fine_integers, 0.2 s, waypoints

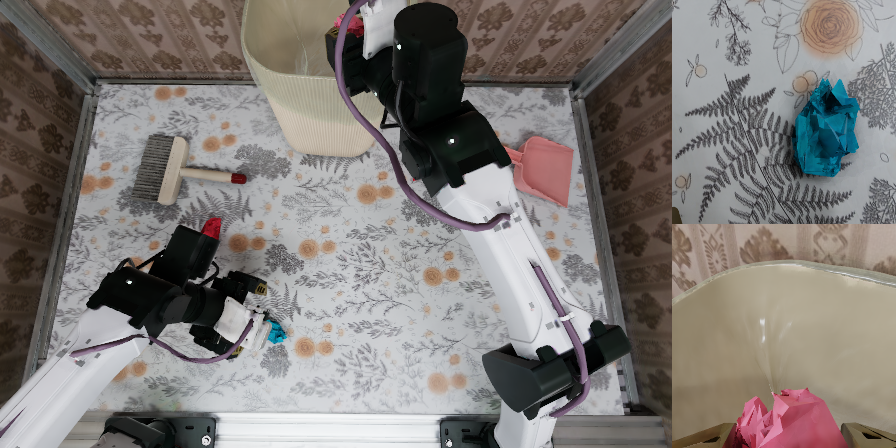R 593 -29 340, 86 44 -27, 46 -89 1, 35. L 216 137 90, -14 -48 -87, -94 33 -3, 79. Camera 214 -14 750, 25 0 -97, 1 -100 0
59281,-2892,33983,-22313,-5549,-17036,3534,21627,13689,9002,15549,-22072,4468,7928

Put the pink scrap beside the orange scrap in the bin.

59868,-3630,35555,-22022,-4960,-17695,0,20278,13908,8743,15484,-21991,4079,8004
